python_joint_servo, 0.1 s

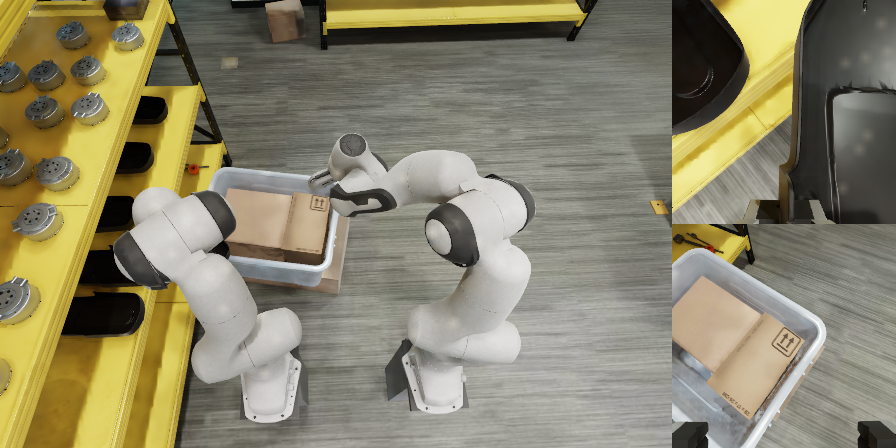R joints -14 14 40 -128 -22 157 62, 539 22 240, 30 14 -94, 42 -91 0, 76. L joints 20 16 18 -148 -9 173 44, 360 567 104, 11 16 -98, 74 -67 -3, 5. Camera -196 50 1261, 49 -2 -87, -5 -100 -1
right.servo_j([-0.247, 0.246, 0.699, -2.237, -0.384, 2.746, 1.090])
right.gripper.move(0.076)
left.servo_j([0.357, 0.274, 0.313, -2.575, -0.165, 3.017, 0.761])
left.gripper.move(0.005)

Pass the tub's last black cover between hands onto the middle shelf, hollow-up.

right.servo_j([-0.253, 0.235, 0.706, -2.246, -0.377, 2.749, 1.083])
right.gripper.move(0.078)
left.servo_j([0.464, 0.237, 0.286, -2.622, -0.200, 3.061, 0.853])
left.gripper.move(0.000)
